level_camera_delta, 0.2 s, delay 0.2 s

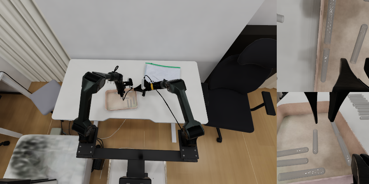R -35 1052 580, -94 35 2, 3 1 100, 4. L -143 1041 542, 3 100 -4, 20 -4 -98, 25. Camera 1106, -1 88 47, 100 1 0

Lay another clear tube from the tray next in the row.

R502508498499500497499 L516508482501519498501
